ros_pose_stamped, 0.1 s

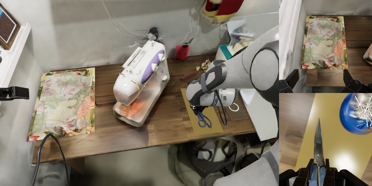R 433 -361 26, -2 1 -100, 30 -95 -1, 26. L 353 365 404, 49 0 -87, 2 -100 1, 88. Camera -7 2 867, 58 -6 -81, -12 -99 -1
right_pose: {position: {x: 0.4327, y: -0.3615, z: 0.0257}, orientation: {x: -0.988, y: -0.151, z: 0.010, w: 0.005}}
right_gripper: {position: 0.0261}
left_pose: {position: {x: 0.3525, y: 0.3647, z: 0.4044}, orientation: {x: 0.967, y: 0.012, z: 0.253, w: 0.002}}
left_gripper: {position: 0.0884}

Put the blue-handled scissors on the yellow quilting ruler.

right_pose: {position: {x: 0.4377, y: -0.3689, z: 0.0178}, orientation: {x: -0.990, y: -0.144, z: 0.003, w: 0.000}}
right_gripper: {position: 0.0002}
